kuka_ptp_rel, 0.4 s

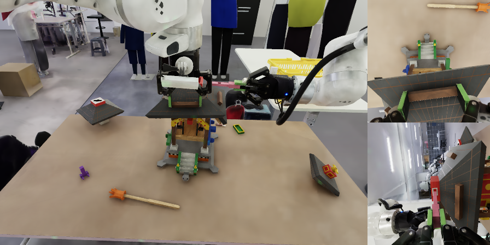R joints -2 -1 2 -132 94 94 -39, 514 -148 301, 10 100 0, 1 0 -100, 13. L joints -64 -6 18 -108 4 108 134, 406 21 286, 9 -5 -100, -1 100 -5, 80. Camera -101 18 577, 82 1 -57, 3 -100 2

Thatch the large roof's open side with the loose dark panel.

R: GRIP(0.0)
L: PTP_REL {A1 -0.22, A2 1.97, A3 -0.24, A4 0.64, A5 0.90, A6 0.92, A7 2.21}
L: GRIP(39.7)
